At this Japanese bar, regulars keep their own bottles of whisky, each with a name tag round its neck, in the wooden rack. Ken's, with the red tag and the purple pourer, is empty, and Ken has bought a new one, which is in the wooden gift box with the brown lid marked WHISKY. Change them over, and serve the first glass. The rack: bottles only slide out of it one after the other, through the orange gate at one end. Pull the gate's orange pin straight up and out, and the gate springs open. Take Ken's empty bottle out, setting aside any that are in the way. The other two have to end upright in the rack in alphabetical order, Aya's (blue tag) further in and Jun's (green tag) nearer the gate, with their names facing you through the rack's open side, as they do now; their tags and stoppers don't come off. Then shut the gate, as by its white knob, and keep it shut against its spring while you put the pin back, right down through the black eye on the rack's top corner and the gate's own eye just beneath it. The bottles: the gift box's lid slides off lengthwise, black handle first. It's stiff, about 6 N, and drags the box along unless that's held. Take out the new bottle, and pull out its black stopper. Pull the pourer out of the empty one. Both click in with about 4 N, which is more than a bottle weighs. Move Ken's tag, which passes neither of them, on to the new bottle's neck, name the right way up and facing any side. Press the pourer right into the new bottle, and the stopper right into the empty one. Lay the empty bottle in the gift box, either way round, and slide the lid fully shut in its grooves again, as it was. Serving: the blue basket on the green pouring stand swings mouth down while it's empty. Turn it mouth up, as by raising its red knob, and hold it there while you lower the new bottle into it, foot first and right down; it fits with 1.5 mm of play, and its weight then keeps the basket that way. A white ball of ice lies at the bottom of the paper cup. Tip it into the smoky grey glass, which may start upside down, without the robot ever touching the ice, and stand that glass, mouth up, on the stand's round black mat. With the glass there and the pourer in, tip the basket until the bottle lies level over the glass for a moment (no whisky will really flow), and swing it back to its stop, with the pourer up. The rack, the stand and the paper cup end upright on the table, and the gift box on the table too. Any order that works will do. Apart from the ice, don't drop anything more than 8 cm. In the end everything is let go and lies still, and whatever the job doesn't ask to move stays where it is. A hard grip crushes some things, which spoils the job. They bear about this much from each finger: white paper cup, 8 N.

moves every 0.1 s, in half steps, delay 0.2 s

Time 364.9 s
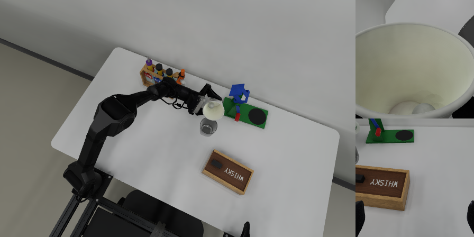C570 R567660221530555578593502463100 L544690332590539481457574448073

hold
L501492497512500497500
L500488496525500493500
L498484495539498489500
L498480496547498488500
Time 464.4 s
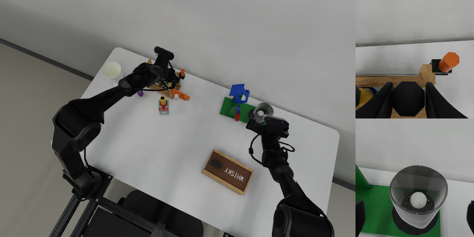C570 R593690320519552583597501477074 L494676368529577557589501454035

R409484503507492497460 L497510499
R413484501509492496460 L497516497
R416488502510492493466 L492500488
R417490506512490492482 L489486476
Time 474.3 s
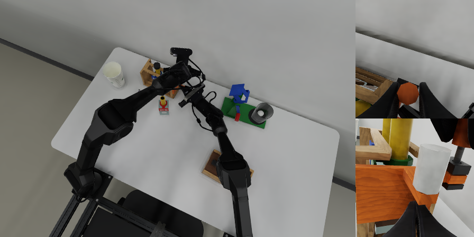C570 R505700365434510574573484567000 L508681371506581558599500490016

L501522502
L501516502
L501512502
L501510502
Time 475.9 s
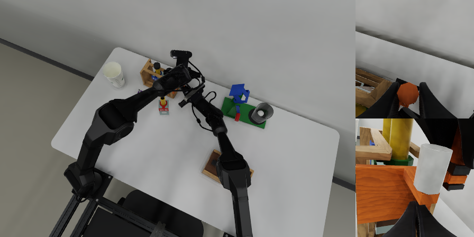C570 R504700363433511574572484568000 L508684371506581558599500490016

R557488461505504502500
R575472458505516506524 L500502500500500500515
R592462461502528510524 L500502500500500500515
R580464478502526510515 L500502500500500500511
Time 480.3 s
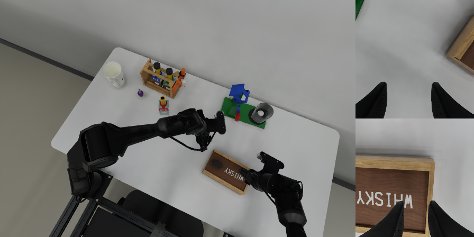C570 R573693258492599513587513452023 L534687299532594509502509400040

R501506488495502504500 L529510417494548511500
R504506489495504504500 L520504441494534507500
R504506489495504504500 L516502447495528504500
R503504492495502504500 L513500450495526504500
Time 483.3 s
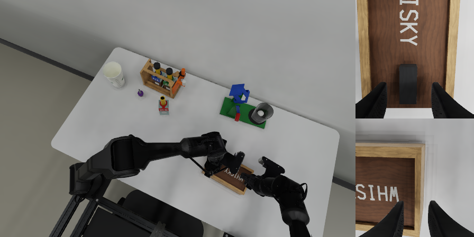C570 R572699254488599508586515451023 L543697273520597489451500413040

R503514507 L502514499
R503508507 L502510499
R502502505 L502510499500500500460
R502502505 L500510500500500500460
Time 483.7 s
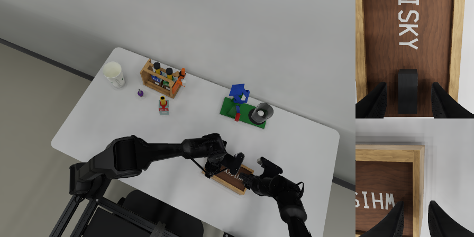C570 R572701255488599509586515451023 L543698273520597489451500413032

R502502505 L500506500500500500476
R502500505 L500504500501500502483
L499504498501500502483
L499504498500500500483
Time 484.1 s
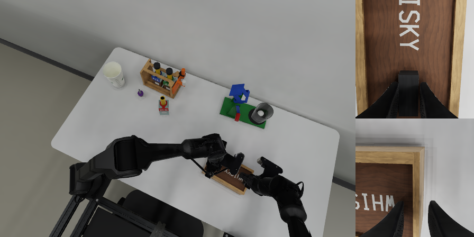C570 R573701255489599510586515451023 L544699273521597489451500413018

R500500500502500499477 L500504500
R500500500500500500477 L500504500
R498500501500500500491
R502500499499500498494
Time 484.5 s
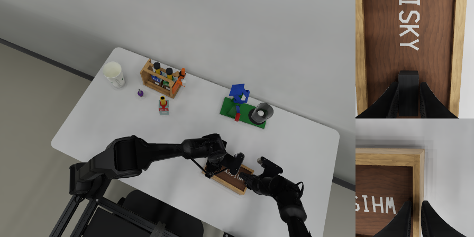C570 R572701255489599510586515451006 L544699273521597489451501413018

R502500499499500498494
R502500499499500498494
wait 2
L488504508
L478504514
L459504525
L438506534
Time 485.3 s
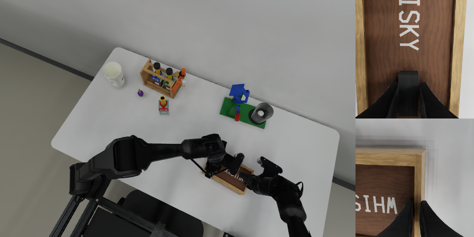C570 R572701255489599510586515451006 L544699273523597489451502413018

L417506545500500509490
L401506557501502513490
R504500498 L413506550502502514490
L418506547500502511490
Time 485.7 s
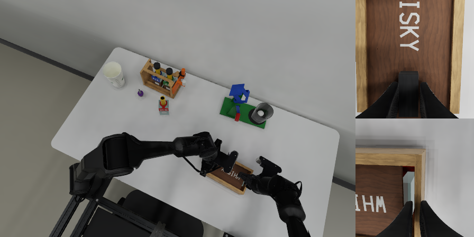C570 R572701256489599510586515452006 L535699277525596489452502412018

L413506550501500508490
L425504544501502508490
L427504543500502509490
L427504543500502511490
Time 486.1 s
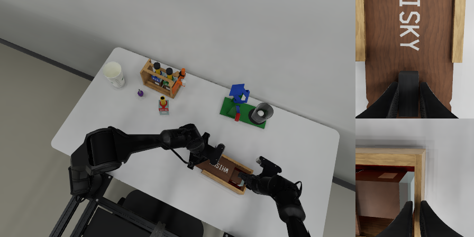C570 R572701256489599510586515452006 L526699282525596489452502412018

L424504545502502510490
L436502539502502510490
L441502535501502508490
L445502533501502508490
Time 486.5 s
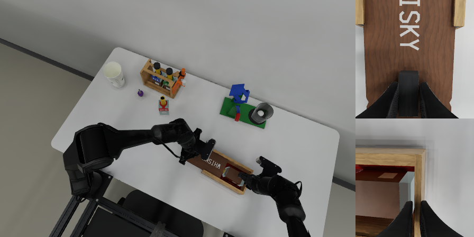C570 R572701256489599510586515451006 L520699286525596489452502412018

L440502538502502510490
L439500540503502512490
L447500532501502513490
L452500530500502511490
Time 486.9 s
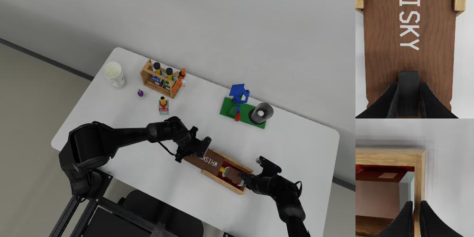C570 R572701256489599510586515451006 L517699287526596489452502412018

L448500532500502511490
L445500533500502511490
L443500534503502512490
R504500498 L445500533503500512490
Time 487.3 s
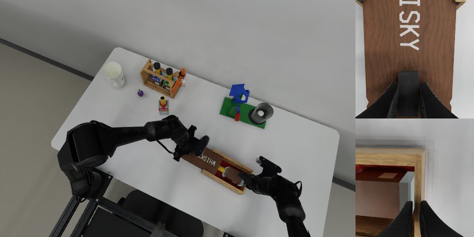C570 R571701256489599510586515451006 L516699288527596488452502412018

R505500498 L448500532503500512490
R505500498 L459498525502502510490
R505500498 L462498523502502510490
R504500498 L468496521502502510490
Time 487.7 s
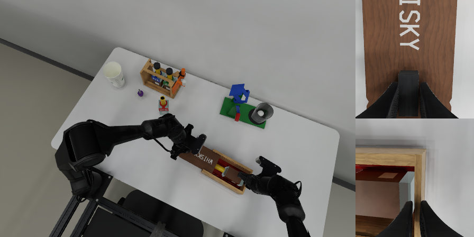C570 R571701256488599510586515451006 L513700290525596489453502412018

L471496519501502508490
L481496511501502506490
L494496501
L501496497
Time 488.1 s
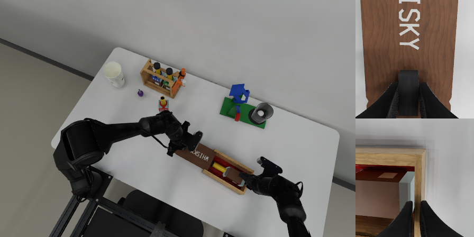C570 R572701255489599510586515450006 L509700293521597489452501412018

L503496497
L505496496
L505496496
L503496497
L504498498
L504498500
L504498500
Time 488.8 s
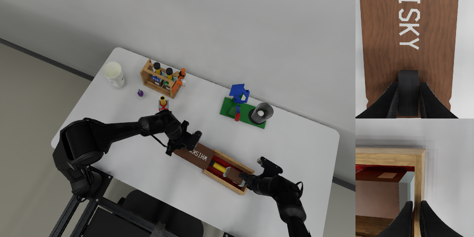C570 R573701255489599510586514450006 L508700293520597489452500412018

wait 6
L503510501496500491490
L504520500493500484490
L504530498487502475490
L505536498485502472490
L505534498486502473490
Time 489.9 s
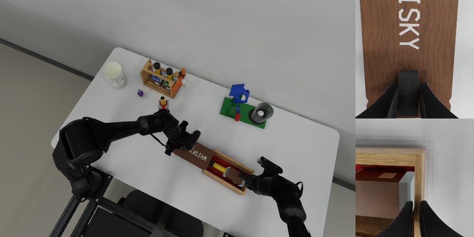C570 R573701255489599510586514450006 L508703293528595484451500413018

L507530497489500474490
L507526497489498476490
L505526498490498478490
L505516498494498485490
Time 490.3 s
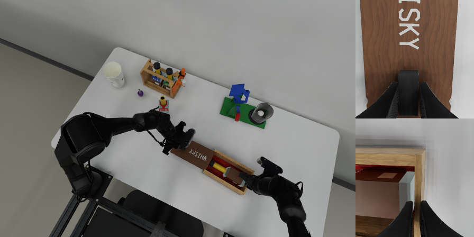C570 R573701255489599510586514450006 L508707293539589478451500413018

L504508498497498493490
R500500500501500502524 L502504499
R500500500501500502524 L501502497
R500500500500500500517
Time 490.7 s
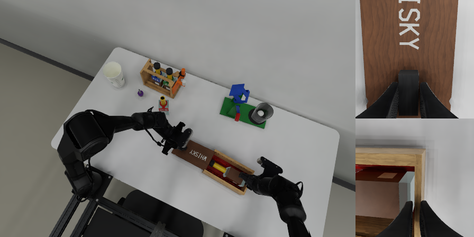C570 R573701255489599510586514451020 L509709293544587476450502413018

hold
hold
hold
hold
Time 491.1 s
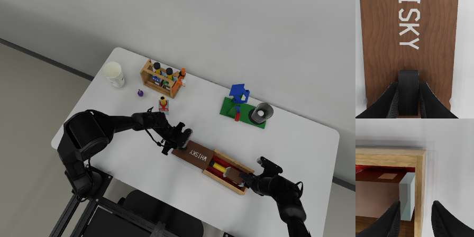C570 R573701255490599510586514451029 L509709293544586476451501413018

L500500500500498500523
L500500500500498500523
L500500500500500500518
hold
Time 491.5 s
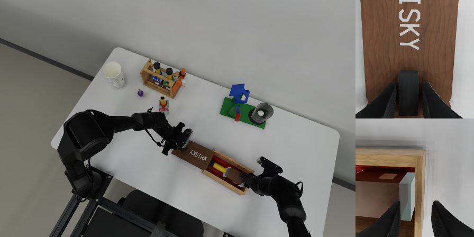C570 R573701255490599510586514451029 L509709292545586476452501412037

hold
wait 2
R497474499500496500500
R496450500500492500500
R491450504498478496526 L489482505
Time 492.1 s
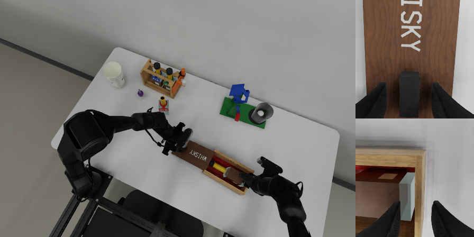C570 R573700255489599510586514451029 L509709293545586476452501412040

R488462508497464493526 L481462511
R485480506496454491513 L477448512
R486490508495450489500 L476446511
R486496508495450489500 L484464507
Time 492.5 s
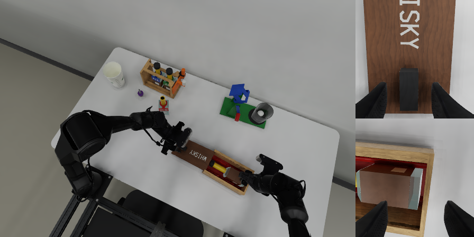C570 R571695256490599508592512463055 L507705293545586476451502413040

R486500508493450490500 L491478504
R486500508494450492500 L497488503
R486500508492450492500 L501490502
R486500508491450491500 L501490502
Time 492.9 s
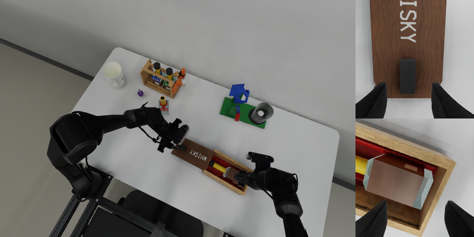C570 R568695258493600503599507491055 L505701294544586476450501413040

R486502508493450490500 L502490504
R486502508493450490500 L502492504
R486500508494448492500 L502494504
R486500508491448491500 L501496502
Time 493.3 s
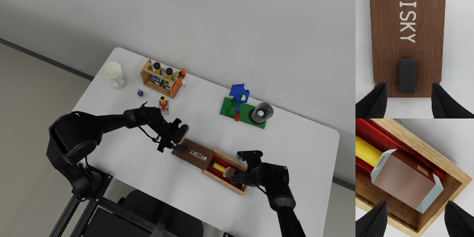C570 R566695259497600499599503514055 L505701294544586475451501413040

R486500508491450491500
R486500508491450491500
R486500508491450491500
R484500509491450491500
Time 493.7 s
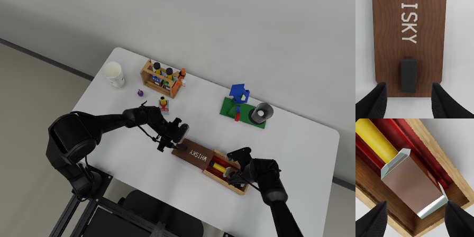C570 R563696261502600495591500542055 L505700294545586476451501413040

R484500509491450491500
R484498509491450491500
R486498508491452491500
R492498506493466494500
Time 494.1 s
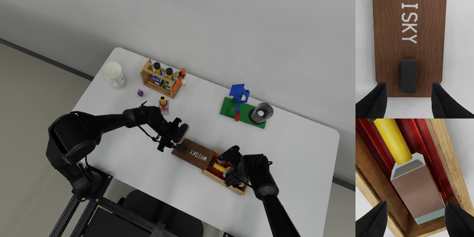C570 R560696263508599492576499565055 L505700294545586476451501413040

R492498506493468494500
R492500506492466492500
R492498506494466492500
R492498508495466494500
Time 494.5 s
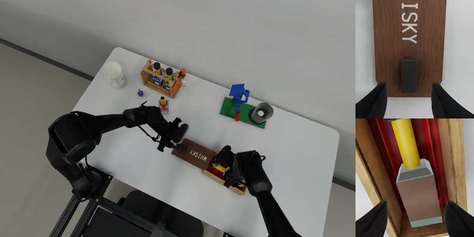C570 R558696264512599491564499577055 L505700294545586476451501413040

R492498508493466494500
R494498505495476494500
R498498501496486495500
R502498499497492497500
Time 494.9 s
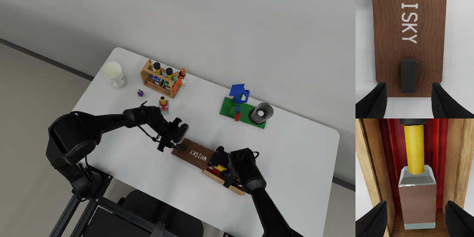C570 R557696265515598491552500585055 L505700294545586476451501413040

hold
hold
hold
hold
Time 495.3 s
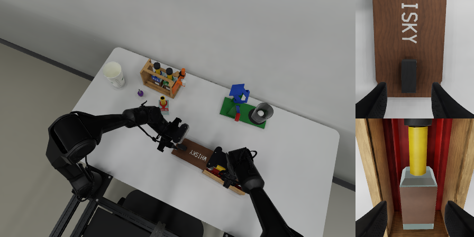C570 R557696265516598491551500586055 L505700294545586476451501413040

hold
hold
hold
hold
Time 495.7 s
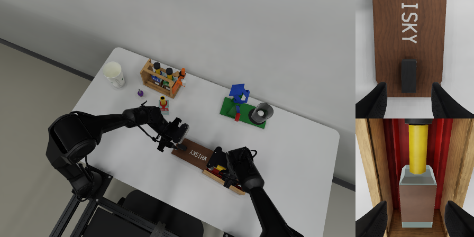C570 R557696265516598490550500587055 L505700294545586476451501413040

R501508502
R504518500
R504526500
R504530500
R504532500
R506532499
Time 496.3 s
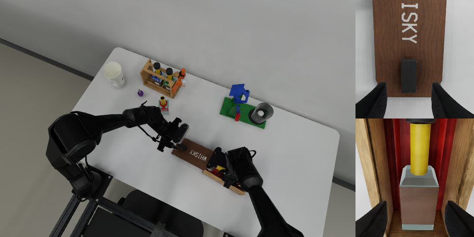C570 R557699264517598489549501587055 L505700294545586476451501413040

R508532499
R508532499
R508534499
R508536499
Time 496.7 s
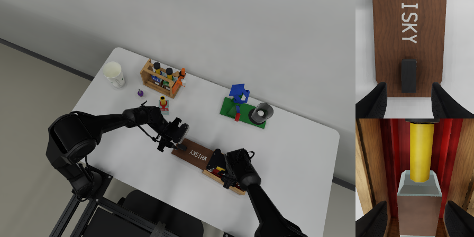C570 R558703264517598489548501588055 L505700294545586476451501413040

R506526499
R504514500
R503506501504504500500
R502504499
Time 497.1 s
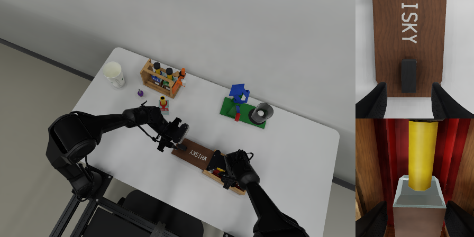C570 R559707264517598490548501588055 L505700294545586476451501413040

R502504499
R502504499
hold
hold
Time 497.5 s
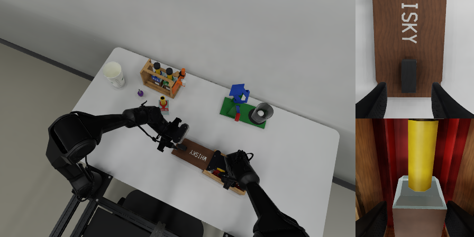C570 R559707264517598490548501587055 L505700294545586476451501413040

R500500500500502500460
R500498500500502500460
R500498500500500500460
R500498500500500500460
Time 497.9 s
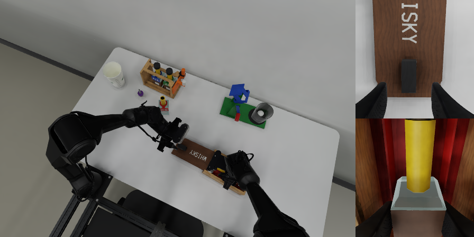C570 R559708264517598490549500587044 L505700294545586476451501413040

R500498500500500500460
R500488500
R498480501
R500464500
R498450501
R498438501
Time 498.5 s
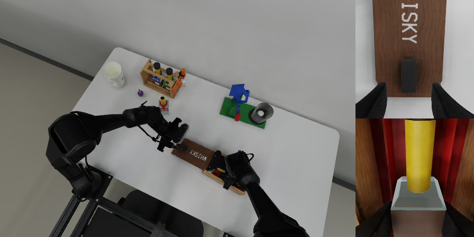C570 R559707263517598490550500587044 L505700294545586476451501413040

R496434502
R496432500502498504490
R497432499
R497432499504498509490
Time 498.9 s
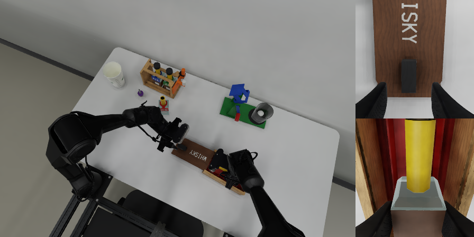C570 R560697264517598491550499587044 L505700294545586476451501413040

R497434499506500515490
R496452500506500513490
R495472498503498507490
R494484501
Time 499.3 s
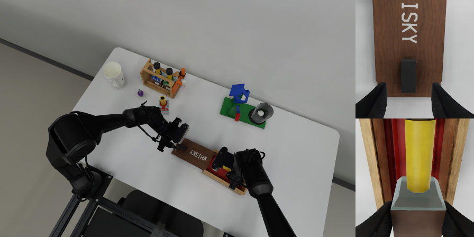C570 R560689264512599494551499586044 L505700294545586476451501413040

R496488500
R496488500
R496488500
R496490502
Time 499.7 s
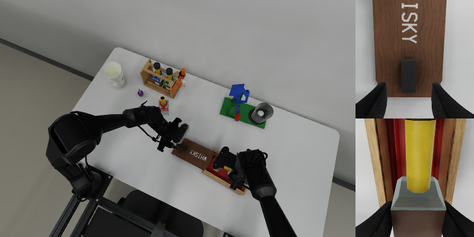C570 R560688264512599494550500587044 L505700294545586476451501413040

R497492503
R498496501
hold
hold
